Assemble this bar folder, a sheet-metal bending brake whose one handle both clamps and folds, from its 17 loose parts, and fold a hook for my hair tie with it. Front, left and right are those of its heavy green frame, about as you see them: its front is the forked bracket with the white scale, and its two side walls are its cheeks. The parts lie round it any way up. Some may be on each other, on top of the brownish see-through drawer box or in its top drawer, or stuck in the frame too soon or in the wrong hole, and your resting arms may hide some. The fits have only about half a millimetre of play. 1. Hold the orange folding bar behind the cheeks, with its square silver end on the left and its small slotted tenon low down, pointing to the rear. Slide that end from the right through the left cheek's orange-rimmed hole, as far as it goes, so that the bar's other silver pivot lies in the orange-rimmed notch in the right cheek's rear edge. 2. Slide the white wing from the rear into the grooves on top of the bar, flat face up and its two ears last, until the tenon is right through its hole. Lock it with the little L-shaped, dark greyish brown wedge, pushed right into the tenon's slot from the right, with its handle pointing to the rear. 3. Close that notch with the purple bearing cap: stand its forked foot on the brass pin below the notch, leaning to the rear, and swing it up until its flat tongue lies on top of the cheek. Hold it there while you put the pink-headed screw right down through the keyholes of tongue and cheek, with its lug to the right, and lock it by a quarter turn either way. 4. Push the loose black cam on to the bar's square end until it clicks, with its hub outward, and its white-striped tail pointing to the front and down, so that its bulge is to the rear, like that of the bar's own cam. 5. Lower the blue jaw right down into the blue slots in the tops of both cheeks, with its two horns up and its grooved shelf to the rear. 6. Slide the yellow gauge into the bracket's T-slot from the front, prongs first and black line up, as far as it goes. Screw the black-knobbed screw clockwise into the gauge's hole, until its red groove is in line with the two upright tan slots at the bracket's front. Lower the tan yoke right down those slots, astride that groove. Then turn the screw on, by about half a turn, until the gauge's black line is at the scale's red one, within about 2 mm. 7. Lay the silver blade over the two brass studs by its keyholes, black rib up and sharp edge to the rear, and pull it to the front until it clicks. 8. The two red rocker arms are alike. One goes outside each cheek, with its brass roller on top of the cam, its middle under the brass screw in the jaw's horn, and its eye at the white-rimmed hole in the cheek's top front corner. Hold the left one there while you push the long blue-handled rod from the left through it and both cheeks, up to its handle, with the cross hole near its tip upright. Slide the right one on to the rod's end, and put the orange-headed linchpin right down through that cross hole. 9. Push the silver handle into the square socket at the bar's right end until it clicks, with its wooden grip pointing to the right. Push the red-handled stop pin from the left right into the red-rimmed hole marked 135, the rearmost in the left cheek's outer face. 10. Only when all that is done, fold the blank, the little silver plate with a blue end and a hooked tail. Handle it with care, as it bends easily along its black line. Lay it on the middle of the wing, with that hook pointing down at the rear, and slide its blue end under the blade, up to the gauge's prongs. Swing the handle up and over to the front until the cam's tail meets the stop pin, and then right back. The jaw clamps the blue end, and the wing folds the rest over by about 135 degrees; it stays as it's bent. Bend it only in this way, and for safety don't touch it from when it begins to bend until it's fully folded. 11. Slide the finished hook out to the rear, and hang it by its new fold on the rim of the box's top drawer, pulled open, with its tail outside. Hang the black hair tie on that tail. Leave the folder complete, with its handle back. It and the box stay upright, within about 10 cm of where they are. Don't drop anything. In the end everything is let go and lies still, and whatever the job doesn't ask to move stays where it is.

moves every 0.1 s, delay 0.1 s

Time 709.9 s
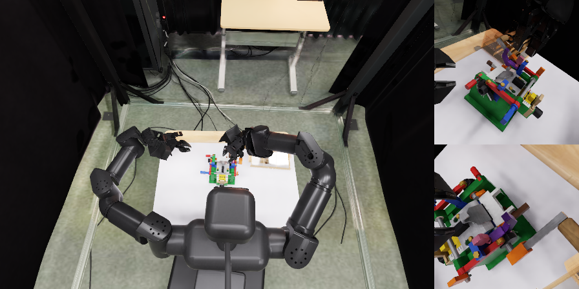C563 R515788378468595492571518432031e590692332 L468783389581559502452567443016e394741316

R495500501500492498500
R496501500500491497500
R495501501500491497500
R495501501499491498500
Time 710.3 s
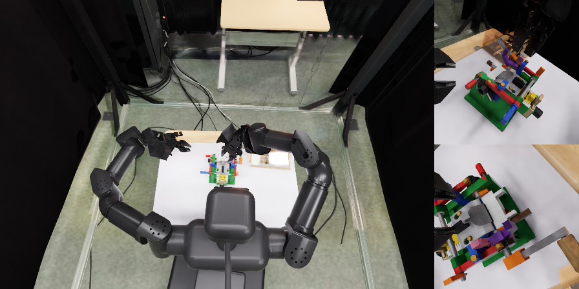C563 R514788378472595489579516440031e587694334 L468783389581559502452567443016e394741316

R496501501500490497500e495512507
R496501501500488497500e494513507
R493501499499488498500
R496501501500493498500
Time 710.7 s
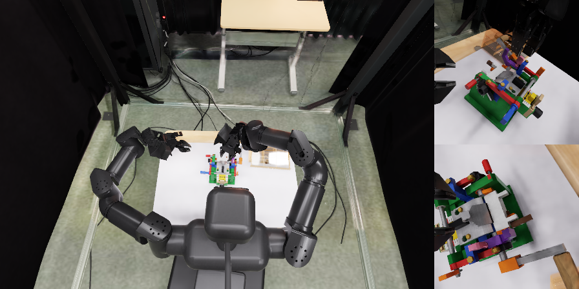C563 R514788378479596484588512453031e584697336 L468783389581559502453567443016e394741316

R496501500500490497500
R497501500500485496500
R495502501500489497500e493516507
R497502501500489497500e493518507
